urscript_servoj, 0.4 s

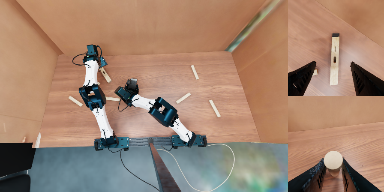R joints 55 135 94 -10 57 48, 425 105 86, 88 -22 -43, -25 -97 -2, 29. L joints 10 141 130 -51 -11 -20, 576 383 120, 41 27 -87, 54 -84 -1, 76. Camera 28 25 917, 33 1 -94, -3 -100 -2
servoj([0.9635, 2.3605, 1.6351, -0.1811, 0.9948, 0.8423]) # right
rq_move(171) # right
servoj([0.1771, 2.4696, 2.2720, -0.8928, -0.1880, -0.3408]) # left
rq_move(31) # left

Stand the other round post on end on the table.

servoj([0.9726, 2.3687, 1.6371, -0.1803, 1.0296, 0.8449]) # right
rq_move(255) # right
